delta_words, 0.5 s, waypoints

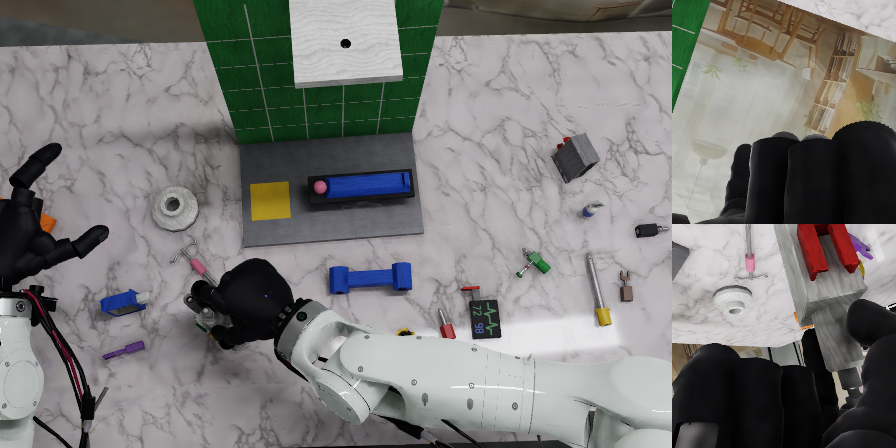R -169 958 159, -70 65 -30, 38 -1 -92, 22, tips -14 -141 196, -3 -163 188, -30 -137 94, -13 -136 82, 2 -128 80. L -336 857 288, 71 48 51, -50 -16 85, 95, tips -78 105 188, -69 223 185, -29 139 85, -18 136 76, 1 130 70. Camera 1124, 0 96 29, 100 0 0

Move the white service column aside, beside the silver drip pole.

R left 41 down 14 away 12 cw 15 close 22t500500500i500500500 L right 0 tipaway 0
